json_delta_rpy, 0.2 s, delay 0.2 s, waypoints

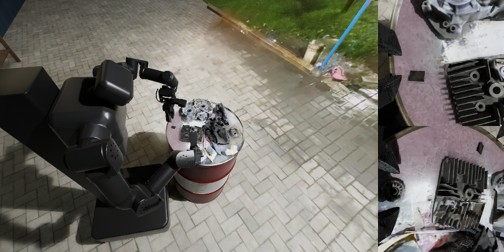R 377 26 30, 5 57 -82, 100 -8 0, 57. L 265 303 53, 4 -4 -100, -45 -89 1, 34. Camera 266 -538 1028, 10 61 -78, 99 -15 0

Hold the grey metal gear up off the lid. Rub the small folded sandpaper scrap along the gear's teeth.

{"right": {"position": {"x": 0.8, "y": -0.7, "z": -13.4}, "rotation": {"roll": 0.5, "pitch": 0.0, "yaw": -0.6}}, "left": {"position": {"x": 7.6, "y": -29.9, "z": -26.3}, "rotation": {"roll": 0.5, "pitch": 0.4, "yaw": -0.7}, "grip": 0.35}}
